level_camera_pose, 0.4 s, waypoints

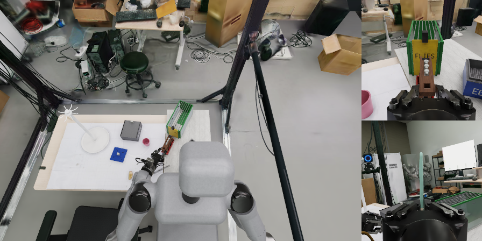R 38 1145 410, -67 -1 74, 73 14 67, 6. L -128 1263 453, 36 49 79, 91 -1 -41, 30. Camera 1365, -1 88 47, 100 1 0
R510786352433499574573514567006 L468816363536549579591499459030

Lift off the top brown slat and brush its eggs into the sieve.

R510786352433499574573514567000 L481817357554551567578500438018
